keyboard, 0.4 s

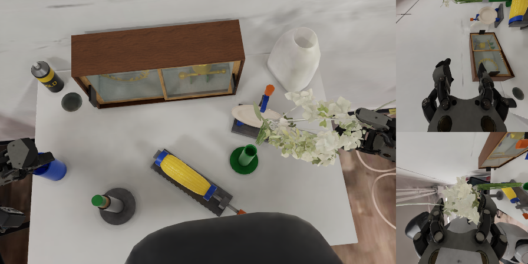R 270 562 185, -89 1 46, 0 100 -4, 80. L -328 675 152, 91 0 42, 0 100 0, 60. Camera 975, 0 96 28, 100 0 0

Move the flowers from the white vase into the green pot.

R> a5 f3 s5 x38
